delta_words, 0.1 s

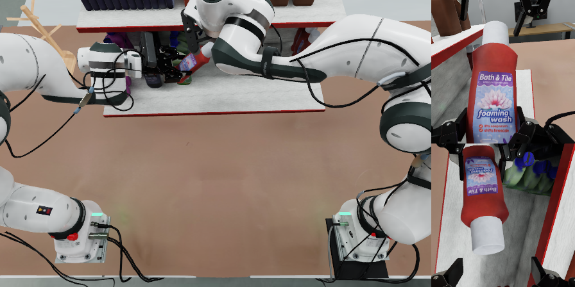R 7 685 631, 3 90 43, -24 -41 88, 89. L -104 776 611, 91 35 21, 18 11 -98, 63. Camera 1044, 0 93 36, 100 0 0

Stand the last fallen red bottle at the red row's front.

R left 3 down 6 near 2 tipnear 1 ccw 1 L right 34 down 13 away 30 tipaway 3 cw 1 close 39
